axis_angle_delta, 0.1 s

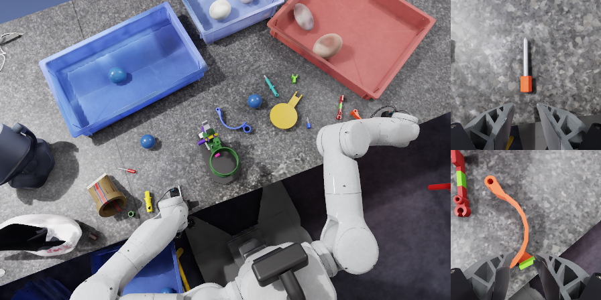R 279 -624 81, 22 -16 -96, -69 -72 -4, 27. L 325 206 59, 17 -3 -99, -17 -99 0, 24. Camera 191 77 1257, 22 -10 -97, -41 -91 0

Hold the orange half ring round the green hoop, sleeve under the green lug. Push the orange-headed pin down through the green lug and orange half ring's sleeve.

right position: 0.5 -0.3 -1.1; rotation: -0.97 -0.15 0.18 0.5; gripper: 2.4
left position: 0.7 -0.2 -1.0; rotation: 0.61 -0.34 0.72 0.7; gripper: 2.5
